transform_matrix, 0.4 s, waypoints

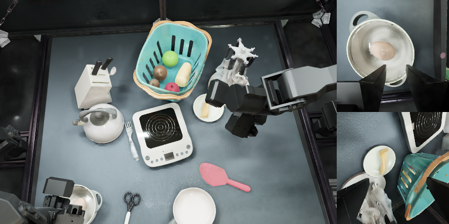R 59 -142 128, 39 42 -82, 19 83 52, 85. L -210 292 86, 8 -2 -100, -97 22 -9, 29. Camera -251 23 823, 39 -2 -92, -7 -100 -1
right matrix: -0.901 0.189 0.390 0.059 0.358 0.831 0.425 -0.142 -0.244 0.523 -0.817 0.128; gripper: 0.085
left matrix: -0.222 -0.972 0.083 -0.210 -0.975 0.221 -0.024 0.292 0.005 -0.086 -0.996 0.086; gripper: 0.029

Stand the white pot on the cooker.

right matrix: -0.901 0.189 0.391 0.059 0.359 0.831 0.425 -0.142 -0.244 0.523 -0.817 0.128; gripper: 0.086
left matrix: -0.322 -0.942 0.094 -0.220 -0.947 0.320 -0.040 0.296 0.008 -0.102 -0.995 0.087; gripper: 0.030
